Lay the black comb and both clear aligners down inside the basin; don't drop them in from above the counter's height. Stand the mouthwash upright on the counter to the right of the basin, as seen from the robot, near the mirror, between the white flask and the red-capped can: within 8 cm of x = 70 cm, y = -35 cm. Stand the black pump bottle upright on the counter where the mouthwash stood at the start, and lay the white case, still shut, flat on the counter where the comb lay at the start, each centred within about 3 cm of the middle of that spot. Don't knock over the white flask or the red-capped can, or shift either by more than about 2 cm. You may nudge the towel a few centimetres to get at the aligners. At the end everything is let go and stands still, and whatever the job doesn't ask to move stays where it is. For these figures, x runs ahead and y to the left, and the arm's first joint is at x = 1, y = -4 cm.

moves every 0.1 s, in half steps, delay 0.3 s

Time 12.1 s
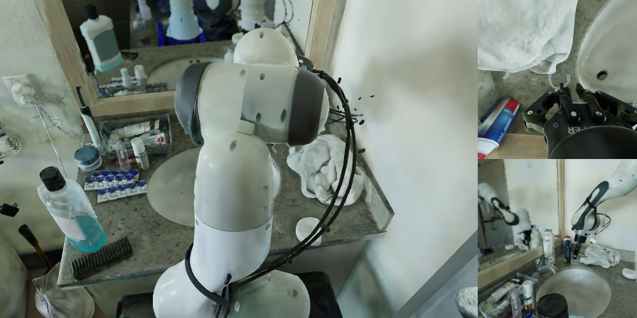C548 R532709455492598519407499463035e505582348

R496520492504496501500
R498520493504496501500
R498516493
R499510492
R496506492
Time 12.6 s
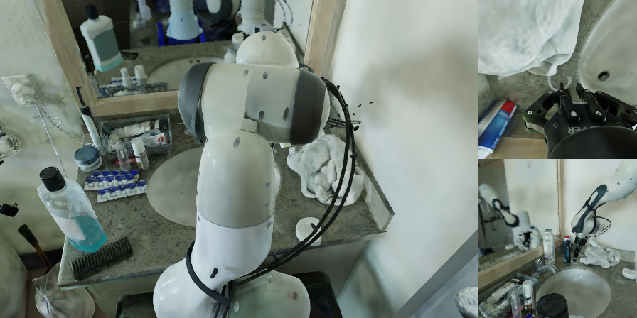C548 R532712455490597522408499461035e506583349

R496502492
R496500492
R498500490
R498500490
R496500492
R497496495
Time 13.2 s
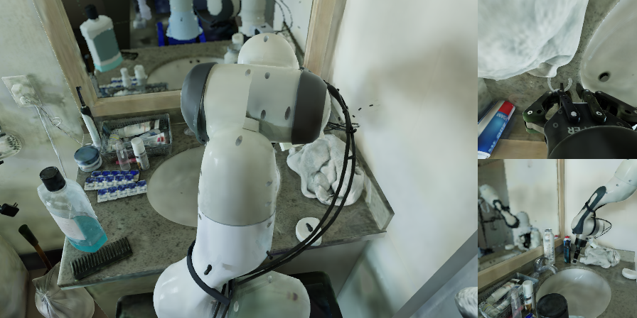C548 R532714455490597523408499460035e507584350

R498494496
R500494497
R500494497
R500494497
R500496497
hold
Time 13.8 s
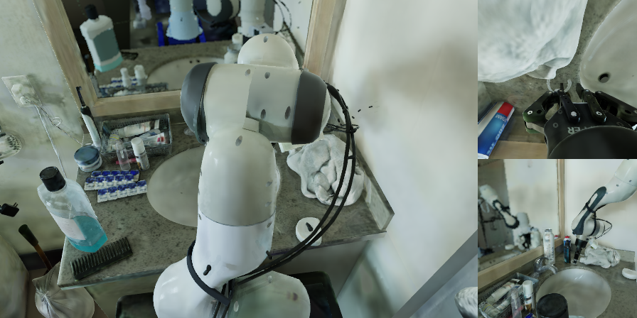C548 R532715455490597523408500460035e507584350

hold
hold
hold
hold
R500506500
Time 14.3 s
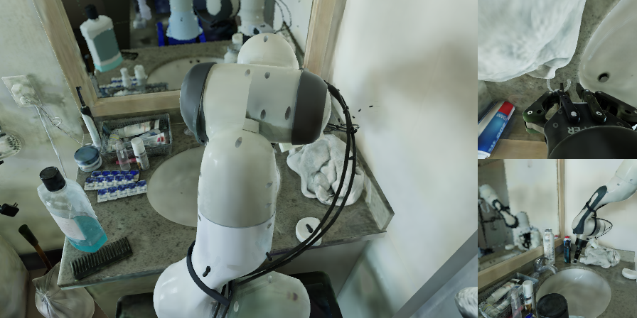C548 R532714454490597523408500460035e507583349

R500512500
R499512502
R500518503
R500522506
R502520507
R504524508
R502528510
R502526510
R502530510
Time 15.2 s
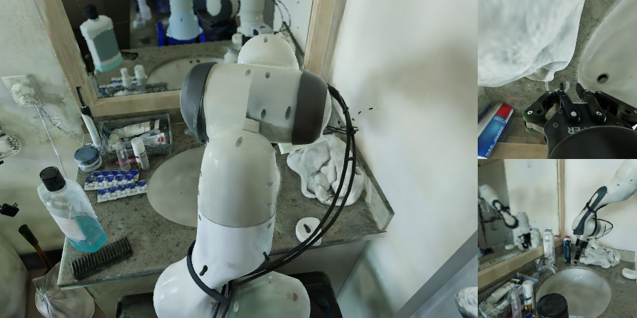C548 R531715453489597523408499460035e507584350

R504530511
R504526511
R504528511
R504528511
R500500500
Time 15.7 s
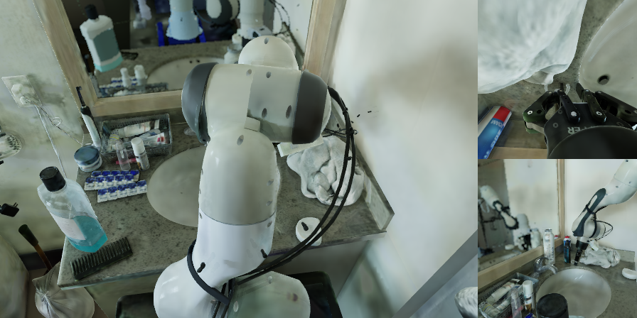C548 R531718453489597523408499460035e507584351

hold
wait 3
R500500500
R500500500500500500464
R500500500500500500464
R500500500500500500467
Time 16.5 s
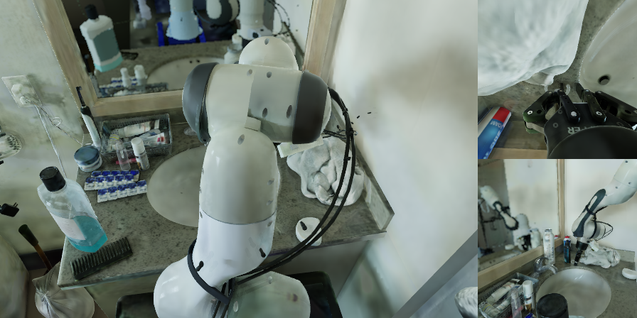C548 R531718453489597523408499460035e507585351

R500500500500500500476
R500502500500500500485
R500500500500500500492
R500500500500500500492
R500500500500500500492
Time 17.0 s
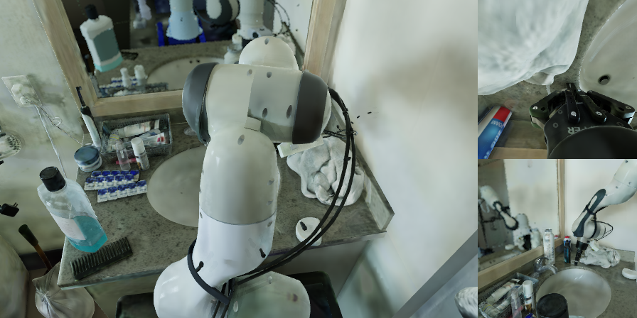C548 R531718453489597523408499460007e507584351

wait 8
R502480494
R502458488
R487428468498496499492
R468406447497492497492
R444422432495488496492
R427448425494486495492
R417474425494484495492
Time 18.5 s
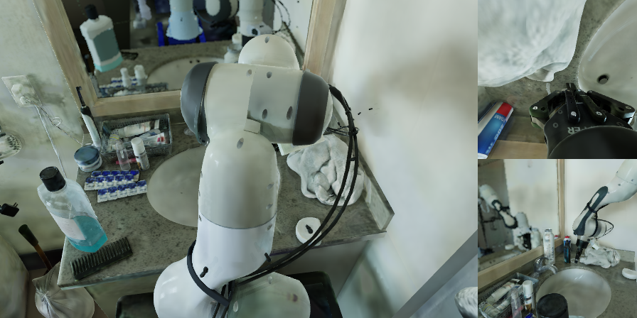C548 R531714452490597524409501459007e507582347

R419504429492484494492
R422520437494484492492
R427528447496484492492
R435544459498484490492
R440558468498486490492
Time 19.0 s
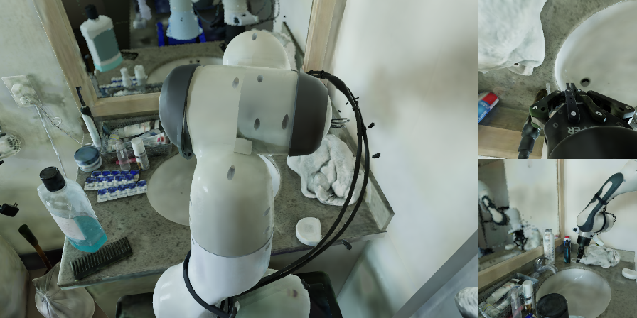C548 R518707441491598520414503448007e503575335

R450566476498486493492
R458578488498488493492
R466590497498488493492
R473598504498488493492
R475604508498488493492
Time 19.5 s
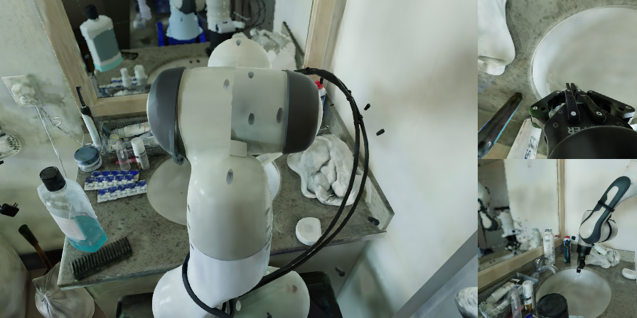C548 R505715432494598517421505439007e500575335

R475606511496486492492
R474604512496486492492
R483576517500490494492
R486570522500492494492
R492562525501494496492
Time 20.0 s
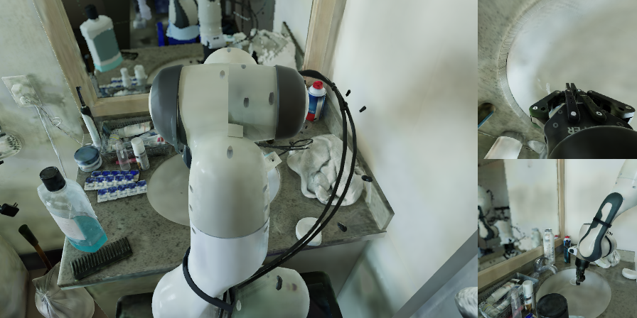C548 R499731428496599515426507433007e498580345

R494560523501494496492
R495556522501494496492
R496550520500494497492
R498544522
R501538524
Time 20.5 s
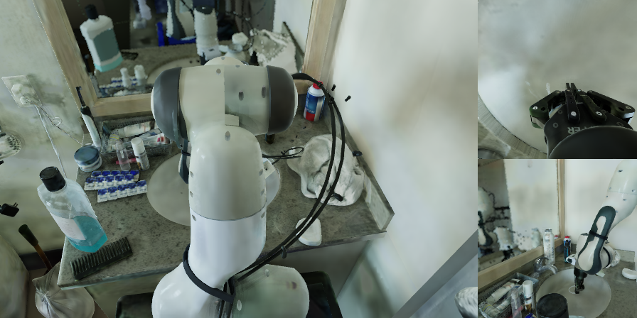C548 R496742428498599514429508430007e496586354

R504534524
R505534522
R506534521
R507532519
R507528519
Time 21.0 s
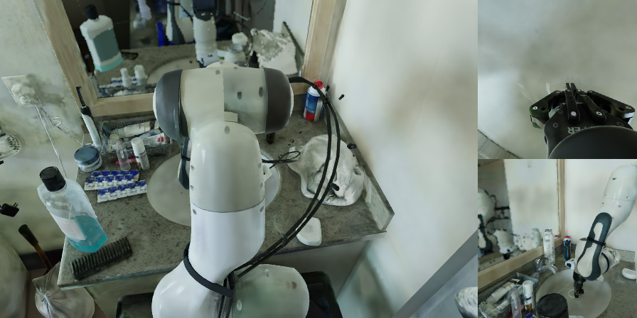C548 R494747428498599513430508429007e495590358

R507522519
R507518519501498498524
R507514519501498498524
R507514519501498498524
R507512516500500497515
